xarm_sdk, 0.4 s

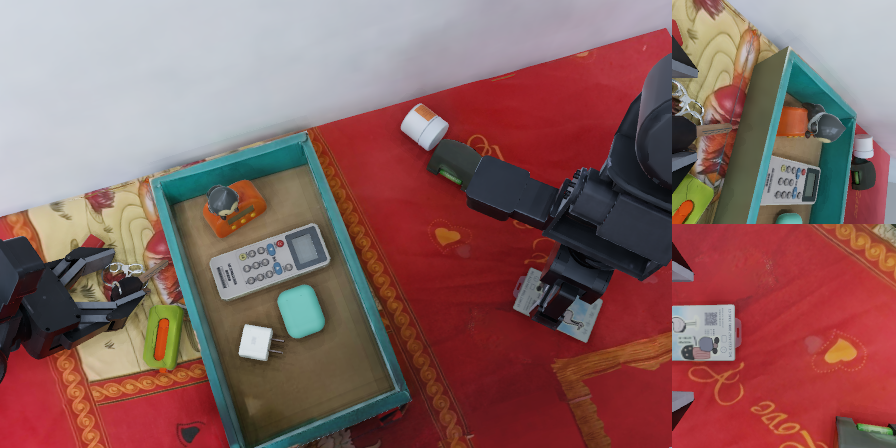R 290 -252 58, 1 0 -100, 71 -70 1, 80. L 448 204 20, 29 -77 -57, -93 -36 0, 56. Camera 145 44 840, 34 -11 -94, -30 -95 0
right.set_servo_cartesian([289.9, -252.4, 57.9, 179.7, -0.3, 45.3])
right.set_gripper_position(638)
left.set_servo_cartesian([448.0, 204.4, 19.8, 180.0, -55.2, -69.0])
left.set_gripper_position(448)

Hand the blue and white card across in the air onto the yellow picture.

right.set_servo_cartesian([288.1, -251.6, 25.5, 179.9, -0.1, 45.4])
right.set_gripper_position(641)
left.set_servo_cartesian([446.8, 203.4, 22.9, 180.0, -55.2, -69.0])
left.set_gripper_position(546)
